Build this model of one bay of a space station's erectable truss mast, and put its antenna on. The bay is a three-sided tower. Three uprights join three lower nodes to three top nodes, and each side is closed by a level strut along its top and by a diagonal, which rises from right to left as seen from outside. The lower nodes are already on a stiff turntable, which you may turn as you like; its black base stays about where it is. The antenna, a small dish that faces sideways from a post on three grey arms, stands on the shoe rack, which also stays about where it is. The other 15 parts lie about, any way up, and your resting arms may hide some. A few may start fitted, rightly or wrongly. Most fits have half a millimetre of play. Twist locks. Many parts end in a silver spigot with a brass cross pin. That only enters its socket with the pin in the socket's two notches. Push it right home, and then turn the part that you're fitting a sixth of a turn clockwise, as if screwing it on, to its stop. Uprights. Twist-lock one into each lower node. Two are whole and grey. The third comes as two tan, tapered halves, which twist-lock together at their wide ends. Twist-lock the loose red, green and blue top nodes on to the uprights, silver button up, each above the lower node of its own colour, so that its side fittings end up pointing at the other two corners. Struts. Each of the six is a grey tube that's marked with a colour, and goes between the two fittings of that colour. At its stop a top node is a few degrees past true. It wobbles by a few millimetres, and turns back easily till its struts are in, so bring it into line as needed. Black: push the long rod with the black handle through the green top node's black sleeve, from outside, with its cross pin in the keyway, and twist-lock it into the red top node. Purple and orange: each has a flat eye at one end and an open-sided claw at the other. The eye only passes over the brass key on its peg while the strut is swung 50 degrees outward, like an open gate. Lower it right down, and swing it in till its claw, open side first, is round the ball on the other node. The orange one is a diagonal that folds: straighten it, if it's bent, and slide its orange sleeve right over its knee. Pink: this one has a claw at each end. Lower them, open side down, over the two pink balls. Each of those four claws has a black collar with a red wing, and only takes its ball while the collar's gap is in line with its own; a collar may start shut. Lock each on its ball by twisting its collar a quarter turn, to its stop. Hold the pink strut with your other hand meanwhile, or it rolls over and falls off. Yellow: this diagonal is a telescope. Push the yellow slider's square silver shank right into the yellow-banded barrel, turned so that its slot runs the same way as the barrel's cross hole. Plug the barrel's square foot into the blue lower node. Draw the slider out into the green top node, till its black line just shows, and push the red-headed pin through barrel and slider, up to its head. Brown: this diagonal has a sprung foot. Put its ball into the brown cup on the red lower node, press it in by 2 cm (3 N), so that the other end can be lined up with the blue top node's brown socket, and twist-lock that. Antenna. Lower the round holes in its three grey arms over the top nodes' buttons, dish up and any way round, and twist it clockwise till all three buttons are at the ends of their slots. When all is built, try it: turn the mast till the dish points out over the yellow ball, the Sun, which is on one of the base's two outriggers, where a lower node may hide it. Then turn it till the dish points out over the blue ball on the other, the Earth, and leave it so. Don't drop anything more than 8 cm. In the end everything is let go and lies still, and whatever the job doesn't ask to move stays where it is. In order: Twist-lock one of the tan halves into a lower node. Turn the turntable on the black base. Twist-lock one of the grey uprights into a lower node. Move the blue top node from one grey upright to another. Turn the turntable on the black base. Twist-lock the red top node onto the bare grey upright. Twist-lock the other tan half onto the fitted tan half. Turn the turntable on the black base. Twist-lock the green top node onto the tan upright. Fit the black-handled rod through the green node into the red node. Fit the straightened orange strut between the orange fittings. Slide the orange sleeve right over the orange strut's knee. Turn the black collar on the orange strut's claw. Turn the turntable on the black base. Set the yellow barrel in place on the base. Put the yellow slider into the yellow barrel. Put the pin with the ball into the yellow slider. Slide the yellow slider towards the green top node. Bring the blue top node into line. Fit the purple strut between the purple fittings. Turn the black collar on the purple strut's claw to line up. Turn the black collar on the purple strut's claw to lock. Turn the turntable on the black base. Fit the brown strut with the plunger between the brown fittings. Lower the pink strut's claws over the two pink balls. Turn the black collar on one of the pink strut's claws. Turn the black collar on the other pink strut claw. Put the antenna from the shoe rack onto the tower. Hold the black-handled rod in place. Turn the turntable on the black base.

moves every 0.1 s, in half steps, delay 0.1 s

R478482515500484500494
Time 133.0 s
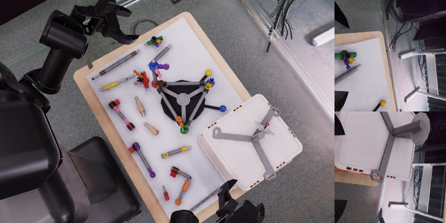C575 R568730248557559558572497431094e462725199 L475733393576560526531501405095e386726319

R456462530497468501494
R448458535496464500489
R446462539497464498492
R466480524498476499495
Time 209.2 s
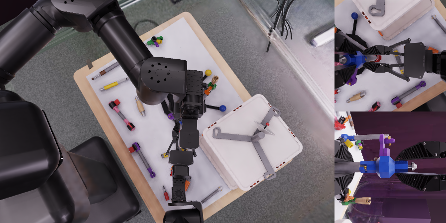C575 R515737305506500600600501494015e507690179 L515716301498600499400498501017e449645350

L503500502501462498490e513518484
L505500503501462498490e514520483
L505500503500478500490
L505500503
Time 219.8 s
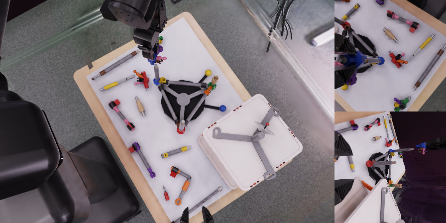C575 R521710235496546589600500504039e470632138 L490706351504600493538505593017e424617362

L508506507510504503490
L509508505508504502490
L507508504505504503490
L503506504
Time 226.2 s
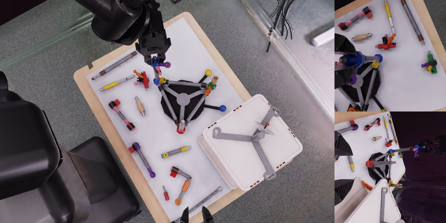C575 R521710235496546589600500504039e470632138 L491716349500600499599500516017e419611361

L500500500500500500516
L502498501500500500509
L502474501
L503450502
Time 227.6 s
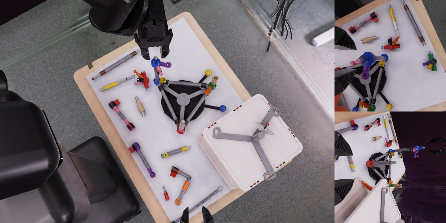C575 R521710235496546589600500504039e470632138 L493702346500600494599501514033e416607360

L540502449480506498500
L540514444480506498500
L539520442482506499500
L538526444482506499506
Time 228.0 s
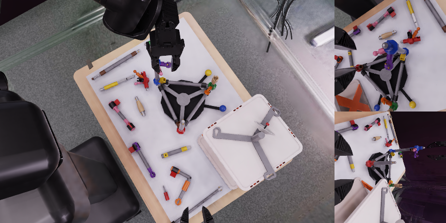C575 R521710235496546589600500504039e470632138 L501703335500598480600502509033e423612359

L536532444479508500506
L534536448479508500500
L529542448479506500500
L526548448479506500500
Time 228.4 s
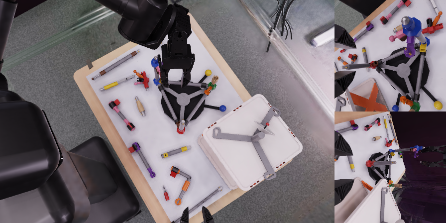C575 R521710235496546589600500504039e470632138 L508709324499594467600502503039e431620359

L523548451479508500500
L521552454477508501500
L516554459477506501500
L510552466479506500500
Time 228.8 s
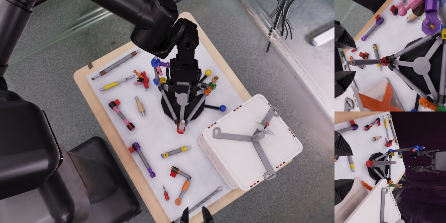C575 R521710235496546589600500504039e470632138 L513718314497588452600502497039e437630359

L506532476487504499500
L504528484489502499500
L504526484489504499500e506544506
L501528487490504501500e505544503
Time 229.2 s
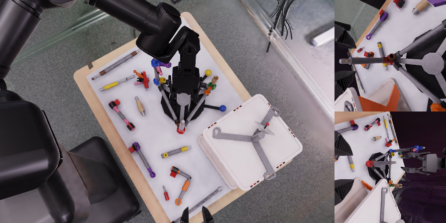C575 R521710235496546589600500504039e470632138 L514725309496583444600501494039e440639360

L502520488490502501500
L502516492493502501500
L502514492494502499500
L502514492
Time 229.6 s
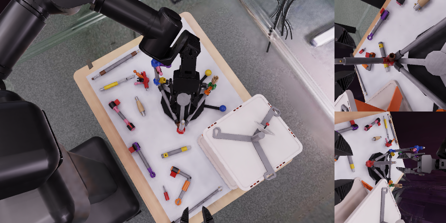C575 R521710235496546589600500504039e470632138 L514729307494579439600501492039e441645360

L501514494496502500500
L500512491494502499500
L501512494
L502506497
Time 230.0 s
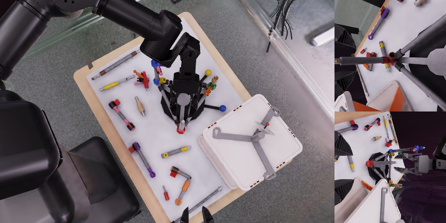C575 R521710235496546589600500504039e470632138 L514731306494577437600500491039e441648360

L502502501
L501502498
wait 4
L499520481
L500538463
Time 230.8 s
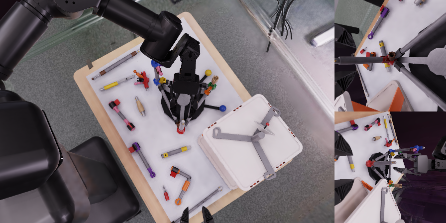C575 R521710235496546589600500504039e470632138 L515732305495577436600499491039e441649359

L494542462
L492534473
L495524484499502502487
L496518486499502502487
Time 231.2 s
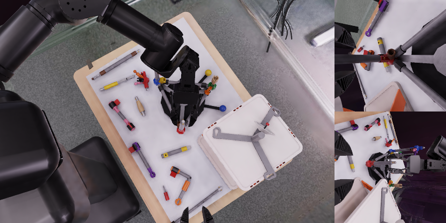C575 R521710235496546589600500504039e470632138 L515739299495577436600499491038e444652357

L498514492499500502481
L498510495502500501487
L498506499502500501492e495512504
Le494512506
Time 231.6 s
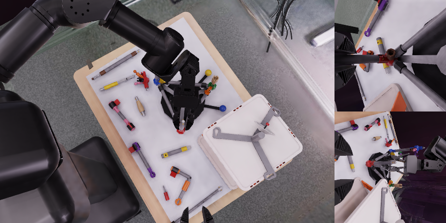C575 R521710235496546589600500504039e470632138 L515741297494577436600500490019e445654356

L520500497497484501500
L542500498500472500500
L554500502500466500500
L554500505500468500500
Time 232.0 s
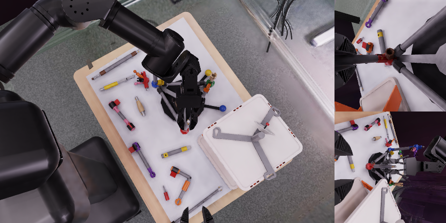C575 R521710235496546589600500504039e470632138 L520742297502577436600501504018e444656356

L557498513500466500500
L555498517501466498500
L552498522501466498500
L552498526500466500500e500514500
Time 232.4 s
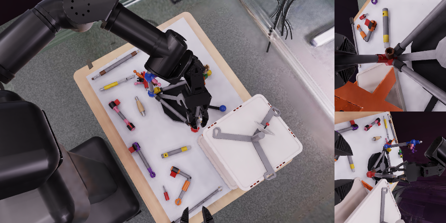C575 R521710235496546589600500504039e470632138 L531742299517577438596501527018e446656355

L550498533500466500500e498516499
L549498536499466497500
L544498540501466498500
L542498544500464500500
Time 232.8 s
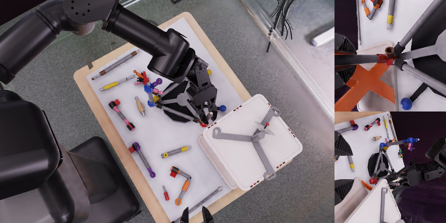C575 R521710235496546589600500504039e470632138 L540742305531577444587501549018e446658354

L537500548500464500500
L535500552503466499500
L531498556502466501500
L527498559500464500500
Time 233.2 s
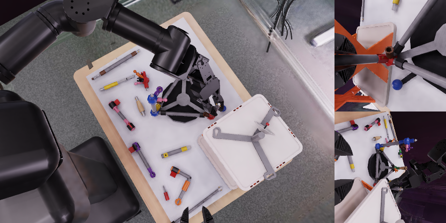C575 R521710235496546589600500504039e470632138 L548742313544577453572501569018e445659355

L521500560501464498500
L517500564503466499500
L511500563502466501500
L508500564500464500500
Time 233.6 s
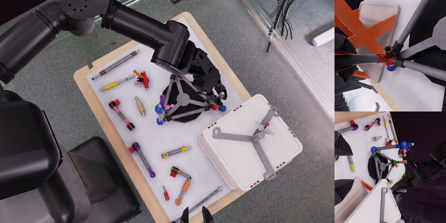C575 R521710235496546589600500504039e470632138 L552742324554577466553500585018e444660356

L503500557500472500500e482516515
L499500543500478500500
L498500533500482500500
L497500530502486501500
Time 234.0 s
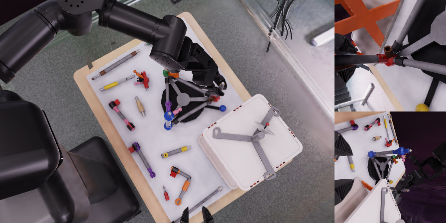C575 R521710235496546589600500504039e470632138 L553742332560577476536501593018e442662358

L496500523502492501500
L498500515
L499500511500498500522
L499500511500498500522
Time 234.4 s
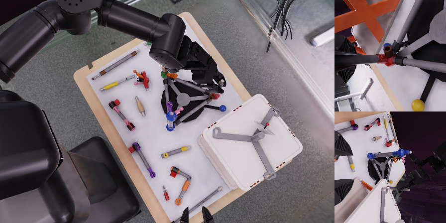C575 R521710235496546589600500504039e470632138 L552742335560577479532501595020e441662359

L498500508500498500516
L501500503500498500506
hold
hold
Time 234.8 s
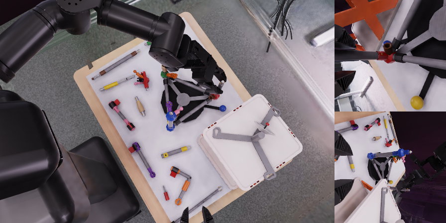C575 R521710235496546589600500504039e470632138 L552741336561577480531500595038e440662360

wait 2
L484482505
L469462510
L465448517
L466446511
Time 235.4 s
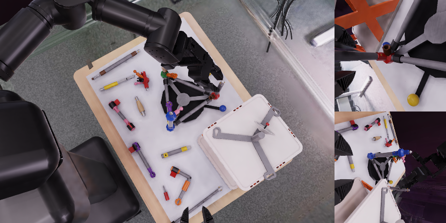C575 R521710235496546589600500504039e470632138 L548738337560577480531501595039e437660363

L481468505
L496486503
hold
hold
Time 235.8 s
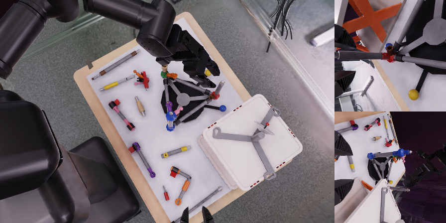C575 R521710235496546589600500504039e470632138 L545732339561577480531501595039e432658367

hold
L483508502496486500500
L467518502488472500500
L454526500484468500500
L454524500484468500500
L454524500484466500500
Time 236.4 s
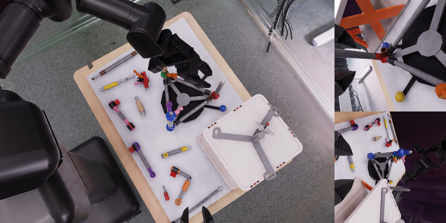C575 R521710235496546589600500504039e470632138 L538735340564575486512508599039e425662370

L454522500484466500500
L451524498484466500500
L452522501487466499500
L453524499487468499500
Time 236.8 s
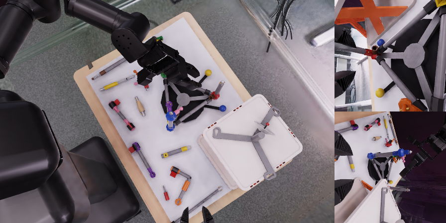C575 R521710235496546589600500504039e470632138 L529739341567574496486518597039e415669374

L454524497484468500500
L453524499484466500500
L453524499484466500500
L451524498484466500500
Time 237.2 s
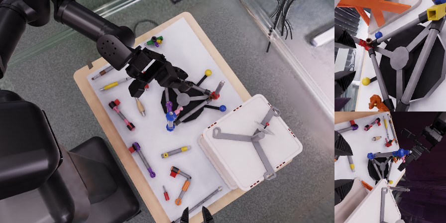C575 R521710235496546589600500504039e470632138 L521743342568574505463528588039e405676375

L450524500486466501500
L451524498486466501500
L451524498486466501500e463538488
L451524498484466500495e464538487
